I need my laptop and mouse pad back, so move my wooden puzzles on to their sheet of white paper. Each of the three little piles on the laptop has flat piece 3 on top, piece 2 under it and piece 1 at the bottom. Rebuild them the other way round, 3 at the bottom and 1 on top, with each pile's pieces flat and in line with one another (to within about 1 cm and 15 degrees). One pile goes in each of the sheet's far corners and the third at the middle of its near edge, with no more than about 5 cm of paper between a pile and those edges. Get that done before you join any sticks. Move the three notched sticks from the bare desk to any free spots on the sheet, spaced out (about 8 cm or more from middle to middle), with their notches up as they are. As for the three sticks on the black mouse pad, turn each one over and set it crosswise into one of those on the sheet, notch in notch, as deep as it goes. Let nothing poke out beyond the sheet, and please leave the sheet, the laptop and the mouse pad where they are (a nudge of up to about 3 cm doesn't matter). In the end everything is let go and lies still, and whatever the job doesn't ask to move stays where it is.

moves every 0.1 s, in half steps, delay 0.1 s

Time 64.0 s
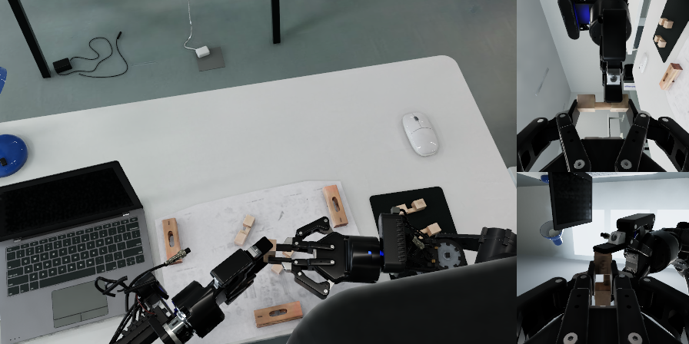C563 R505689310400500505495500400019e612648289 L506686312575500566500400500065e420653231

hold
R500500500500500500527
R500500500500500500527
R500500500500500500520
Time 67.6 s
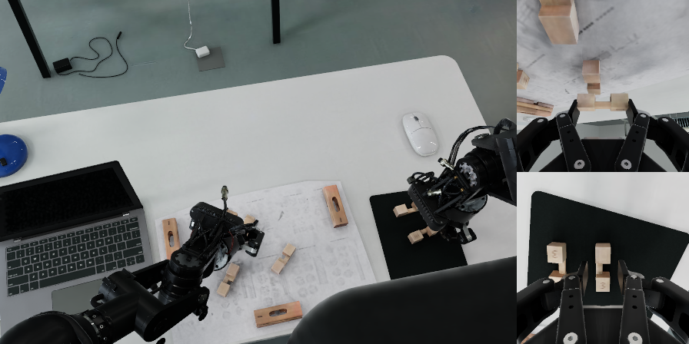C563 R590733338500600499539499408037e596615308 L492732343528571565591500459065e436650265

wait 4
L500502498487500493490
L500506498474502489490
L492500509470502488490
L489500512472502488490
L493498513472500488490
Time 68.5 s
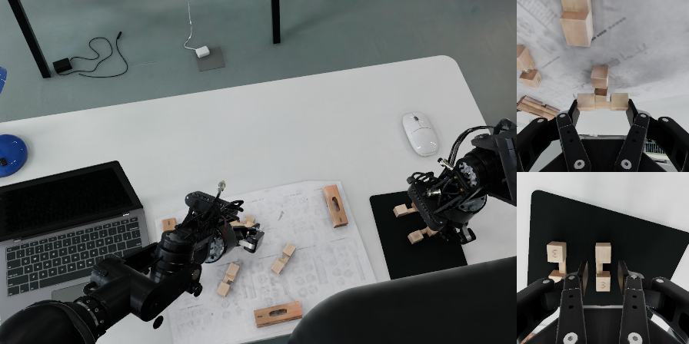C563 R590733338500600499539499408037e596615308 L492734341536579549590485459065e437647268

L496500509470500488490
L502496509485502493490
L502496509
L506500501
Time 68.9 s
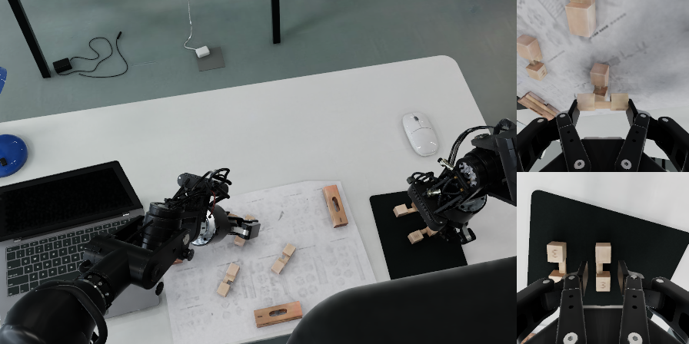C563 R590733338500600499539499408037e596615308 L492734342542583536588473461065e440645272

L506502499
L506502499
L507502497
L507502495503504507490
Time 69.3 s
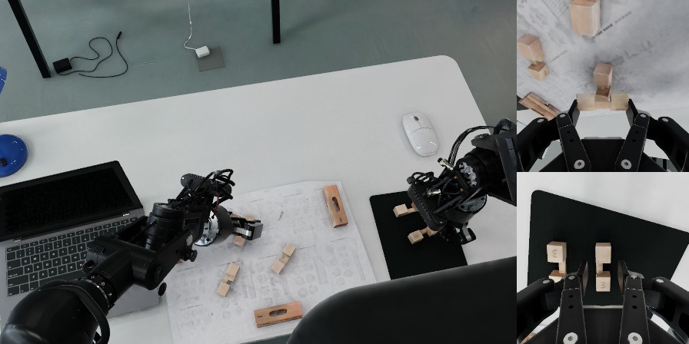C563 R590733338500600499539499408037e596615308 L493734342542583537588473461065e441645272

L507502495504506511490
L509500498505508513490
L508498500507508514490
L509498498507506514490
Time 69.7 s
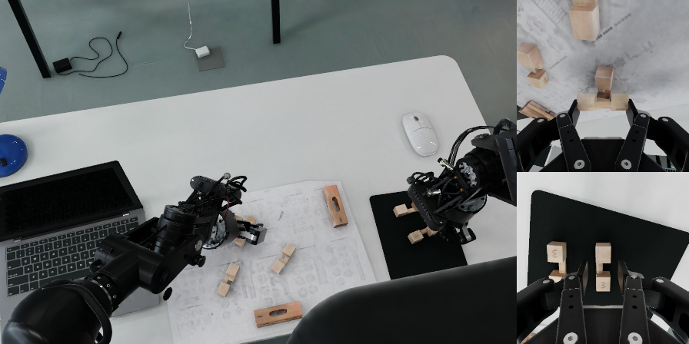C563 R590733338500600499539499408037e596615308 L495735341537585538588481456065e441645272

L509500498507506514490
L509502498507506514490
L506502499508504512490
L506502499508504512490
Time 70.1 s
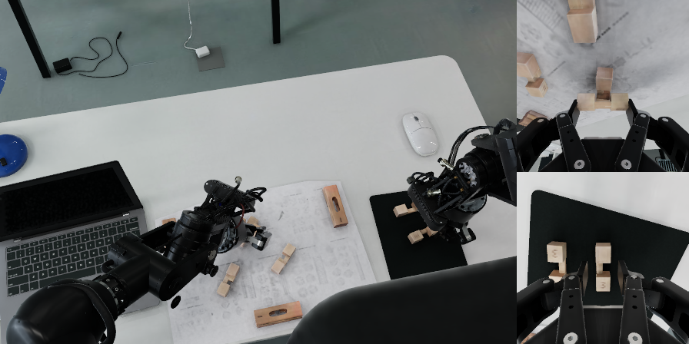C563 R590733338500600499539499408037e596615308 L496735340529586541588493452065e442645273

L504504499506504511490
L505508497507502505490
L501510496506500499490
L497514493505500497490
